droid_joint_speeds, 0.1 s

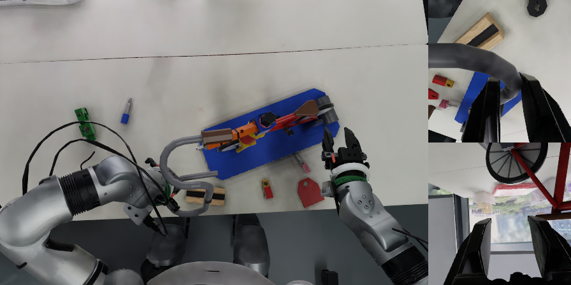R joints -90 -114 98 -38 -69 -4 25, 304 -234 172, 85 1 -53, 0 100 2, 31. L joints -120 68 -108 -29 38 -49 -27, 201 84 113, 10 -21 -97, 67 73 -9, 14. Camera 176 -7 862, 15 2 -99, 3 -100 -1

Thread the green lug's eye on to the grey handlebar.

[-0.19, 0.08, -0.24, 0.12, 0.07, -0.54, -0.55, 0.61, 0.00, 0.00, 0.00, 0.00, 0.00, 0.00, 0.00, 1.00]
